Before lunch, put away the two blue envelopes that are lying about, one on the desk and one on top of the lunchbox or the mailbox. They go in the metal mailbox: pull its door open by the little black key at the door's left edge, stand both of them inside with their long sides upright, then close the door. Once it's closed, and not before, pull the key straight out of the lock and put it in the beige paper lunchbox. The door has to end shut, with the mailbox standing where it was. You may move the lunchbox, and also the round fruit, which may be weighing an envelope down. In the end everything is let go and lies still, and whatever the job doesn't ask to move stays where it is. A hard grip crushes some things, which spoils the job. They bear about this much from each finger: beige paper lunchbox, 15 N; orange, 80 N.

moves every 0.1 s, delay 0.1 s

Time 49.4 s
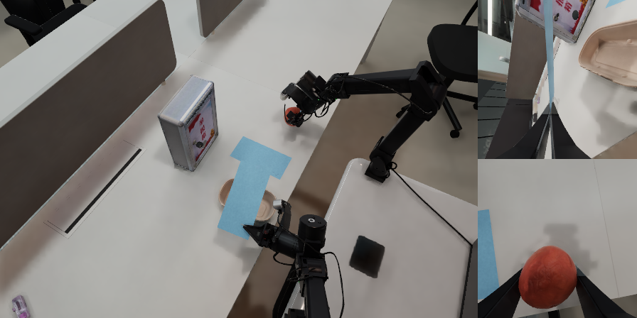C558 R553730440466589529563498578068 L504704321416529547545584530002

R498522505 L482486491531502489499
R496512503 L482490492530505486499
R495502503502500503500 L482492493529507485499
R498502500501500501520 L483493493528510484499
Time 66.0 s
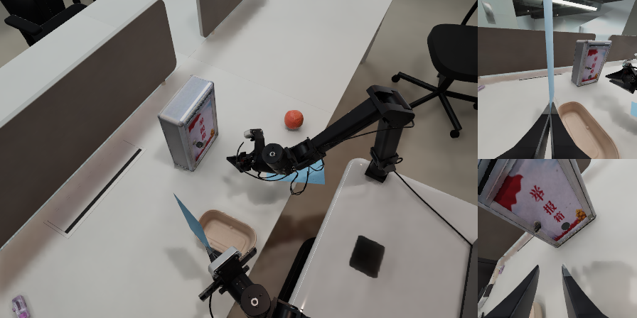C558 R491711382418536544555569547036 L482697307433508574574500567002

R481493501488524525500
R483496503489524526500
R484497503490523526500
R485497503491523526500
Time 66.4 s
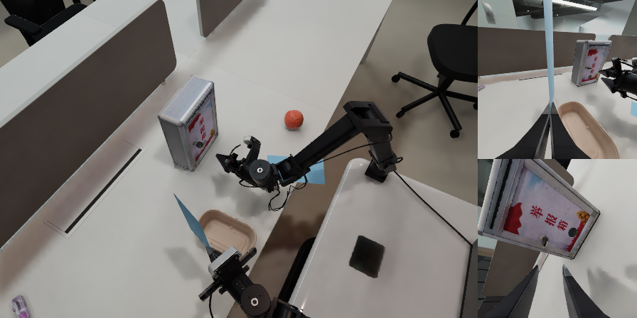C558 R482709382427516567537591518037 L482697307433508574574500567002

R485498503491523526500
R486500502491523526500
R489500502493520523500
R491501502494517520500
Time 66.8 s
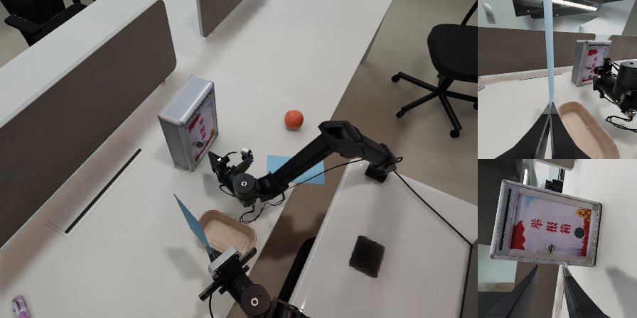C558 R476708383445503584508600502037 L482697307433508574574500567002

R496500501496510511500
R500500500499504503500
hold
R499502499
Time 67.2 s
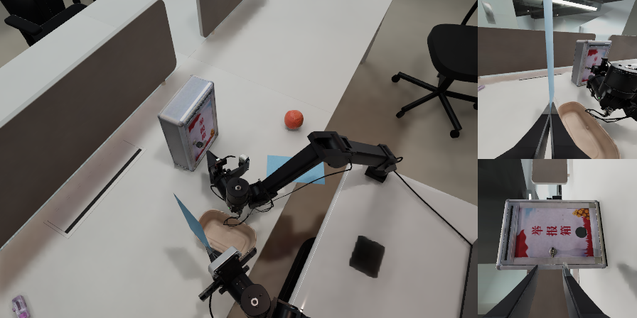C558 R476708384451501587501600499037 L482697307433508574574500567002

R499503499
R499502499
R499502499
R500502499
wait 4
R493500509500499500500
R486499519
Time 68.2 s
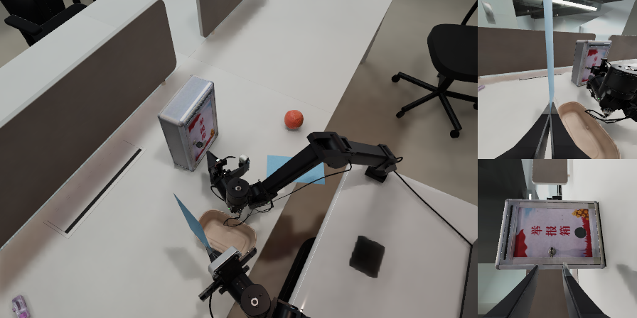C558 R475709383450501587502600500037 L482697307433508574574500567002

R483499523500498500500
R484499524
R486499520
R488499516
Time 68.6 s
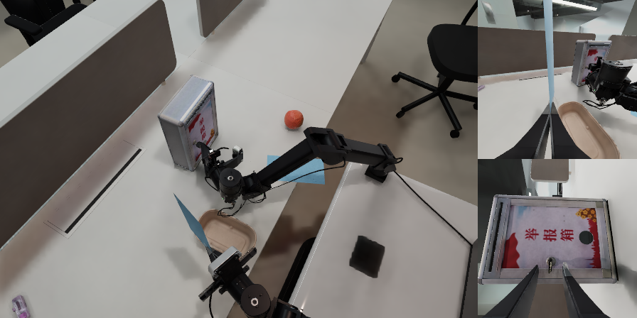C558 R469709393450501587503600500037 L482697307433508574574500567002

R493499510499499501485
R497499504499499501485
R498499500499499502492
R499498499
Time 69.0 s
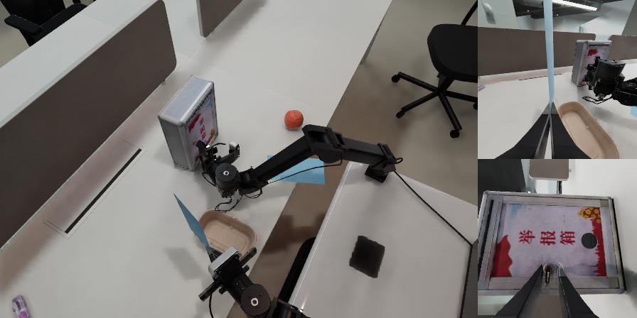C558 R468709395450502586504600500023 L482697307433508574574500567002

R499497500
R499497500
R499498500500500501477
R500498500500500501477
R500499500500500501491
